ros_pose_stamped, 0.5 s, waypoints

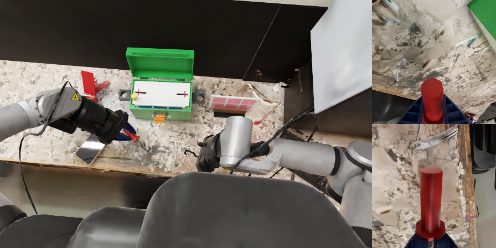R 236 -19 67, -1 23 -97, -96 26 7, 5. L 290 220 83, -10 -53 -84, 80 -54 25, 19. Camera 125 17 914, 26 2 -97, 8 -100 0
right_pose: {position: {x: 0.2359, y: -0.0188, z: 0.0671}, orientation: {x: -0.602, y: 0.790, z: 0.095, w: 0.066}}
right_gripper: {position: 0.0046}
left_pose: {position: {x: 0.2896, y: 0.2196, z: 0.0829}, orientation: {x: 0.861, y: 0.423, z: -0.167, w: 0.227}}
left_gripper: {position: 0.0186}

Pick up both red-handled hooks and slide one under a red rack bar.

right_pose: {position: {x: 0.2218, y: -0.0113, z: 0.0770}, orientation: {x: -0.490, y: 0.858, z: 0.137, w: 0.069}}
right_gripper: {position: 0.0000}
left_pose: {position: {x: 0.2803, y: 0.2049, z: 0.1015}, orientation: {x: 0.881, y: 0.356, z: -0.118, w: 0.288}}
left_gripper: {position: 0.0000}
